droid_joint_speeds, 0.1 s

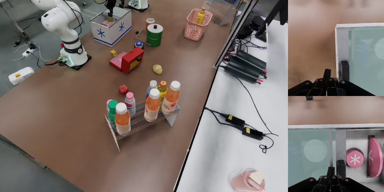R joints -2 -60 77 -135 59 100 44, 23 -72 208, -2 -3 -100, -1 -100 3, 0. L joints -57 -20 -33 -150 -15 133 -76, 18 117 209, -1 0 -100, 1 -100 0, 1. Camera 867 -1152 877, -24 54 -81, 88 47 5

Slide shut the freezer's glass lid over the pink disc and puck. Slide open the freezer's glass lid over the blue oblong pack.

[0.24, -0.05, -0.18, -0.27, -0.02, 0.00, -0.06, 1.00, 0.06, 0.15, -0.06, 0.14, 0.09, 0.01, -0.08, 1.00]
